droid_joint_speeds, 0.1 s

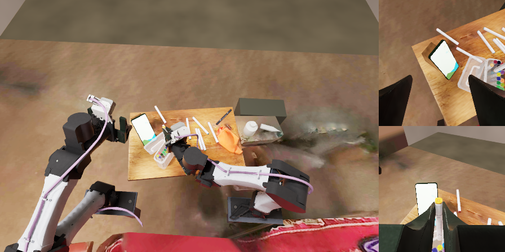R joints 72 87 45 48 36 0, 236 77 252, 81 58 7, 58 -81 -5, 9. L joints -13 40 54 -38 4 1, 240 243 278, 87 -27 -42, -30 -95 1, 83. Camera -116 -26 954, 47 2 -88, 5 -100 1

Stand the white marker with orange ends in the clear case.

[0.01, 0.05, -0.07, 0.14, 0.00, 0.00, 1.00, 0.00, -0.02, 0.00, -0.02, 0.00, 0.00, 0.04]
